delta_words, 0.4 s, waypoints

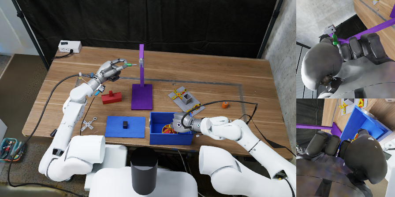R 181 1138 680, 13 85 52, 96 2 -26, 36, tips 9 -137 240, 13 -185 243, 17 -136 140, 37 -141 133, 51 -143 120. L -100 967 921, 99 -16 5, 0 33 94, 13, tips -33 151 235, -32 172 235, -8 145 143, 13 145 141, 30 153 122. Camera 1292, 1 81 59, 100 -1 0

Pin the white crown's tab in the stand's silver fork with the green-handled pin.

R right 100 near 26 tipaway 14 ccw 1 tipright 4 open 2i500500500 L tipaway 0 close 13t500500500i500500500r500500500
